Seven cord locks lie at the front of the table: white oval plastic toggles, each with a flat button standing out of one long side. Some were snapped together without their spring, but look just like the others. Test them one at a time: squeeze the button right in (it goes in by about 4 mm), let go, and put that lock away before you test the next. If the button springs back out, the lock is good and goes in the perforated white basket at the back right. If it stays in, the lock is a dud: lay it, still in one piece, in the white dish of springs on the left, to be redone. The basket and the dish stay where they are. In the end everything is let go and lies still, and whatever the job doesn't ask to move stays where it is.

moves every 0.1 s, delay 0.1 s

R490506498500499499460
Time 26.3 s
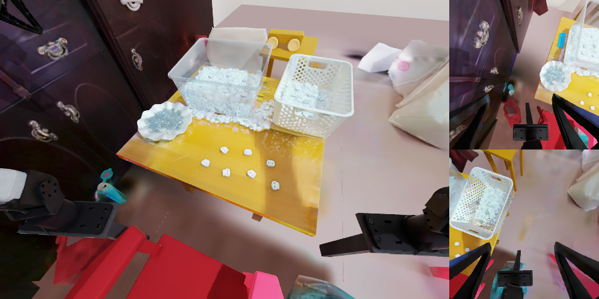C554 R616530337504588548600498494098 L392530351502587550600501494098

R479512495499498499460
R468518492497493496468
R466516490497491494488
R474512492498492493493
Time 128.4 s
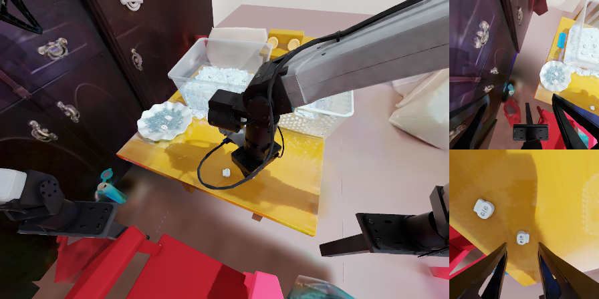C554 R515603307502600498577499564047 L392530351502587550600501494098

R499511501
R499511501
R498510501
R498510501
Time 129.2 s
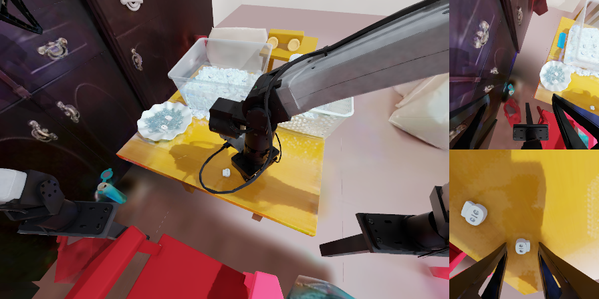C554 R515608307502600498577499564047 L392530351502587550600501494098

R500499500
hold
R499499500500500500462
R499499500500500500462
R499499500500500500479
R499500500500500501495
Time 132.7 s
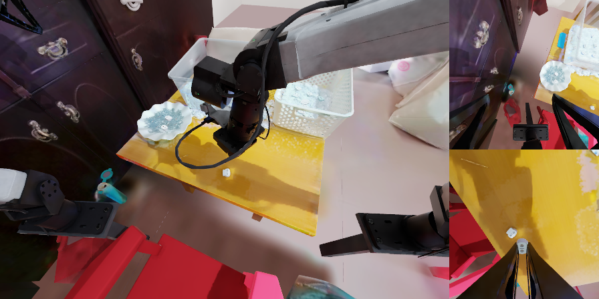C554 R500592316485599506572506569015 L392530351502587550600501494098

R477490524507494506500
R473488527508494507500
R464484533510493510500
R470486529509495509500
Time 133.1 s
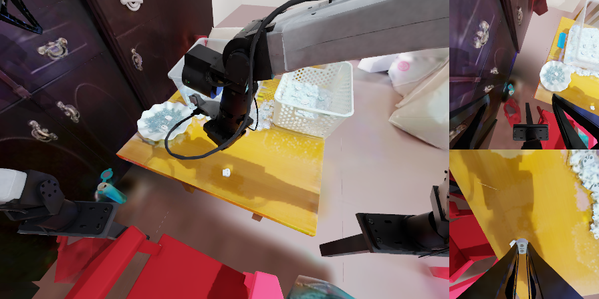C554 R493590322480597510568507573015 L392530351502587550600501494098

R469488528510495510500
R467489530510494510500
R460488535512494512500
R467488531511495510500
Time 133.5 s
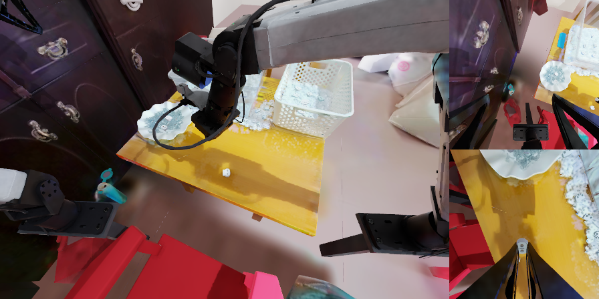C554 R484588328471595515564508577015 L392530351502587550600501494098

R467489530511495510500
R464490532511495511500
R458490536513495513500
R467492531511496510500
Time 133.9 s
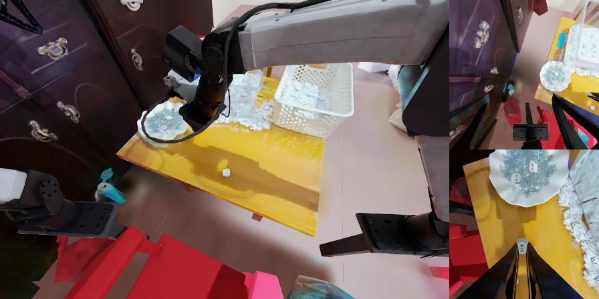C554 R474588336462590520560507580015 L392530351502587550600501494098

R467494530511496510500
R464494532512495511500
R458495536514495513500
R467496530512496511500
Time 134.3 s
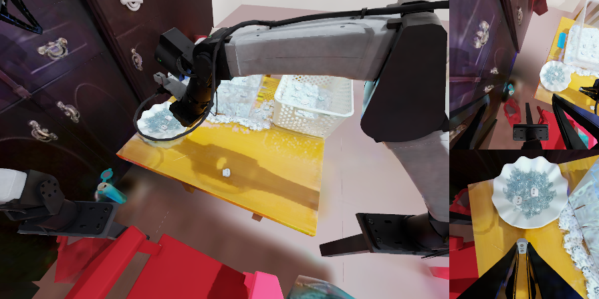C554 R465589343455585525556505583015 L392530351502587550600501494098

R472501527511497510500
R475501525510497510500
R473500525511497511500
R474499524510497510500
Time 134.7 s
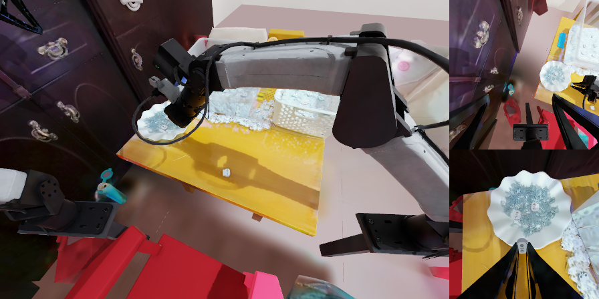C554 R458594348449581529553503585015 L392530351502587550600501494098

R480495520508498509500
R483493516507499508500
R487494513506499507500
R488495513506499506500
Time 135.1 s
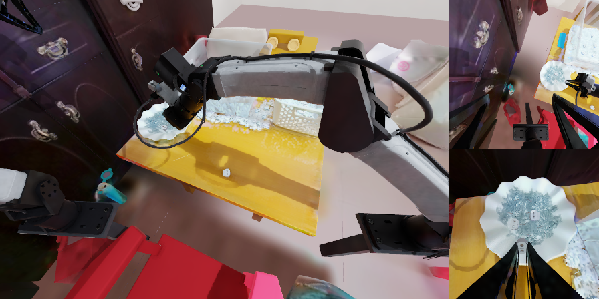C554 R454597352445578531551501586015 L392530351502587550600501494098

R490499512505499505500
R491501511504500505500
R491499511504500505500
R491498511504500505500
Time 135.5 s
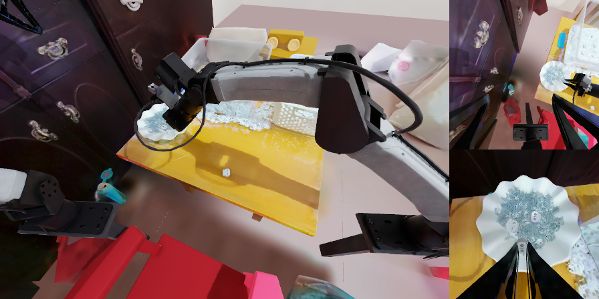C554 R453600352444577532550501586015 L392530351502587550600501494098

R492497511504500505500
R493495510504500504500
R493492510504500505500
R494491510504500505500
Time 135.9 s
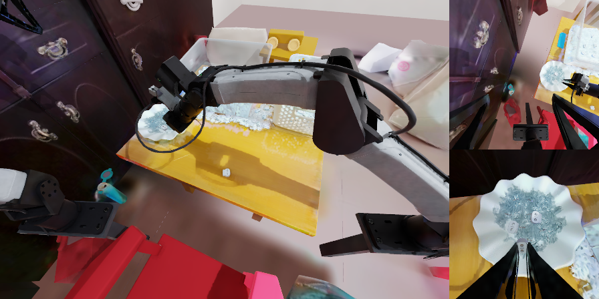C554 R452601353444577532550501586015 L392530351502587550600501494098

R494491510504500505500
R495492509504500504500
R496493509503500503500
R496494508503500503500
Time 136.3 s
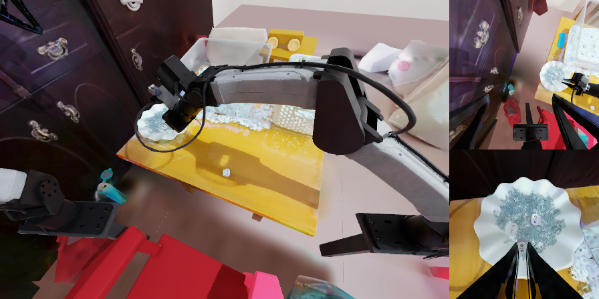C554 R452601353443576533550501586015 L392530351502587550600501494098

R496494508503500503500
R496494508503500503500
R496494508503500503500
R496494508503500503500
R496494508503500503500
R496494506502500503500
R497495504
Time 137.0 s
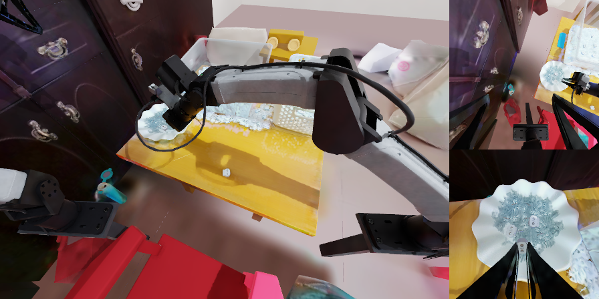C554 R451600354442575534550500586015 L392530351502587550600501494098

R497495502
R497496501
R497496501
R497496501
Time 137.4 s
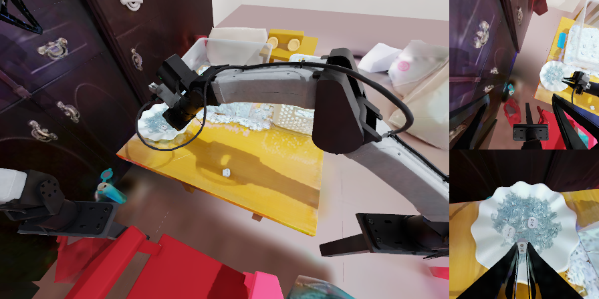C554 R451600355442574534551500586015 L392530351502587550600501494098

R498496501
R498496501
R498497500
R498497500
R498497500
R498497500
R498497501501500501515
R498497500501500501515
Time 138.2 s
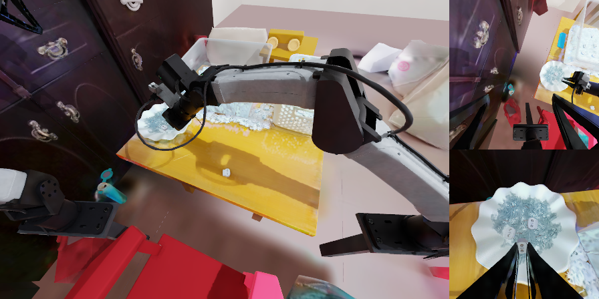C554 R451600355442574534551500586017 L392530351502587550600501494098

R499497500501500500511
R499498500
R499498499
hold
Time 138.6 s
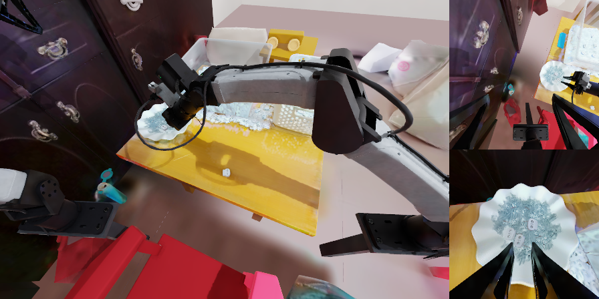C554 R451599355441573534550500586029 L392530351502587550600501494098

R502488496498501500500
R505476494497502499500
R513466485491507497500
R520457478486511496500
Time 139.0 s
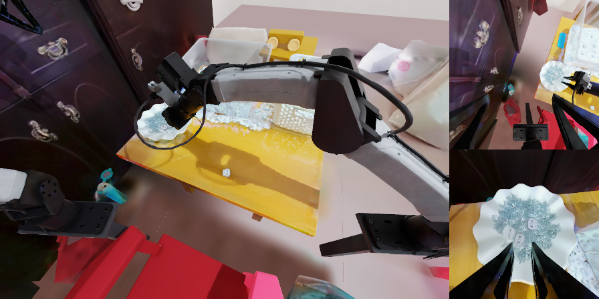C554 R451598355442574534551500586029 L392530351502587550600501494098

R528457470482515494519
R534455465480517493519
R536455461481519493510
R537458458481520493500
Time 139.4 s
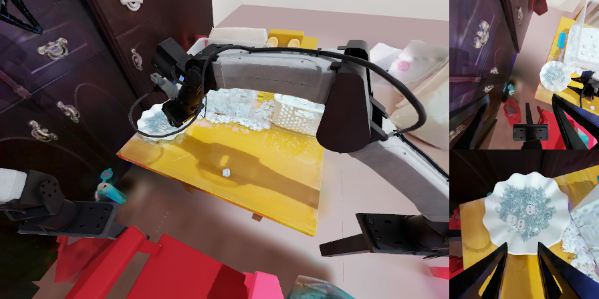C554 R458593349451583528562510578047 L392530351502587550600501494098

R540466458482521492500
R544476457481522490500
R546486458482522488500
R546489458483523487500
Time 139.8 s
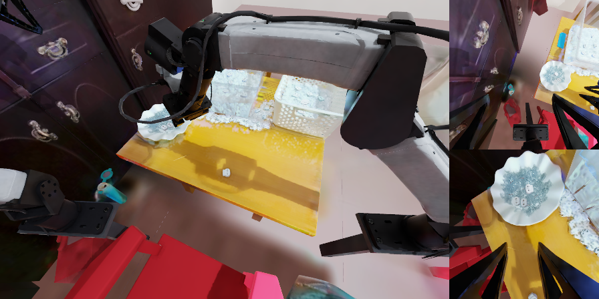C554 R467585338461590521575518563047 L392530351502587550600501494098

R546491458484523487500
R546490458485523487500
R547491458486524487500
R546492460487524487500
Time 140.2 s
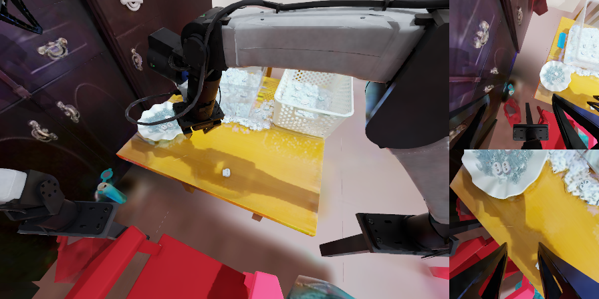C554 R477587327476596512588517544047 L392530351502587550600501494098

R545497460488524486500
R543501461489524486500
R533498470492518489500
R530500474493516490500
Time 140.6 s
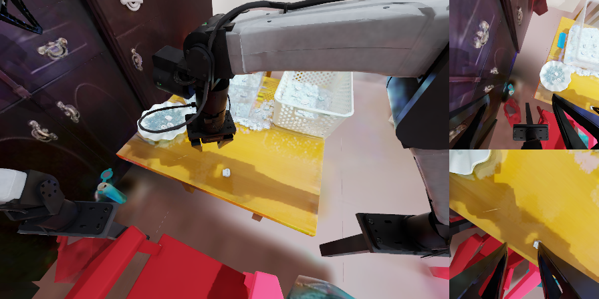C554 R487591318489599505597509523047 L392530351502587550600501494098

R526499479495514492500
R527502479495513492500
R523499480496511493500
R517496484498508496500
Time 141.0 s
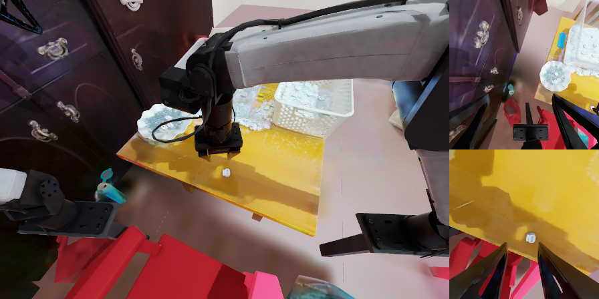C554 R493596313498600500600502510047 L392530351502587550600501494098

R512494487499505498500
R511494489499504499500
R509493491
R509493491
